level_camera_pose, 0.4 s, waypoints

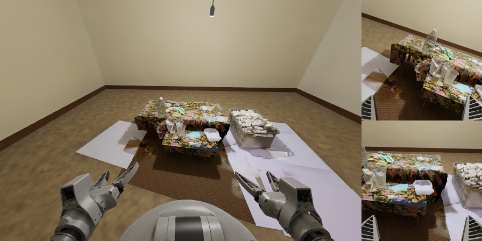R 292 458 302, -1 39 92, 100 -1 1, 119. L -238 439 311, 2 34 94, 95 -29 9, 119. Base. Head 0 33. Camera 787, 0 54 84, 100 0 0
R573615326499539592600499501119 L440610328502534594595471509119 B500500500 E500500

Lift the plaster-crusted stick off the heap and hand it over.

R573615325499538592600499501119 B517489518
